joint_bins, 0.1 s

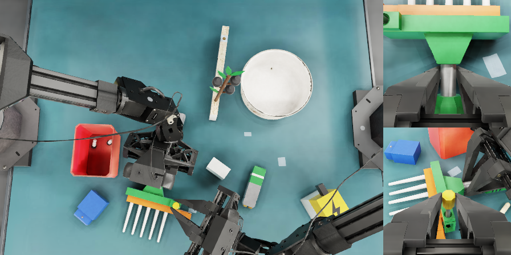R joints 40 32 13 -89 57 131, -179 34 93, 43 83 -35, 89 -46 -1, 13. L joints 0 26 15 -35 63 123, -109 84 20, -51 15 -85, 26 97 2, 15. Camera -158 7 791, 20 0 -98, 1 -100 0

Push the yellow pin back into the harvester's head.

128 130 128 127 127 130 2 128 128 128 128 128 128 26
